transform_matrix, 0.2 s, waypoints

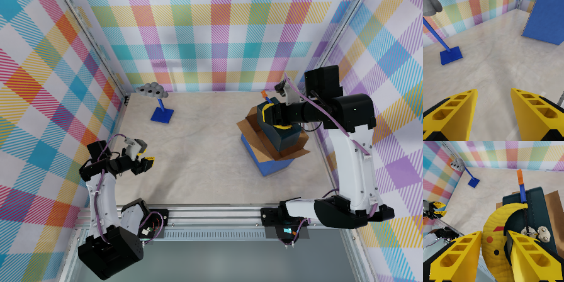R 265 -193 378, 51 46 -73, 38 -88 -29, 39. L 226 281 171, 61 -53 -58, -66 -75 0, 54. Camera -109 0 850, 51 1 -86, 0 -100 -2
right matrix: 0.774 0.375 0.510 0.265 0.127 -0.881 0.456 -0.193 0.620 -0.288 -0.730 0.378; gripper: 0.039
left matrix: 0.435 -0.658 0.614 0.226 -0.386 -0.753 -0.534 0.281 0.814 -0.005 -0.581 0.171; gripper: 0.054

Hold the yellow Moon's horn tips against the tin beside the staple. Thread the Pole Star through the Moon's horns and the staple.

right matrix: 0.730 0.409 0.547 0.278 0.151 -0.878 0.455 -0.219 0.666 -0.250 -0.703 0.378; gripper: 0.000
left matrix: 0.434 -0.660 0.613 0.226 -0.387 -0.751 -0.535 0.281 0.814 -0.005 -0.582 0.171
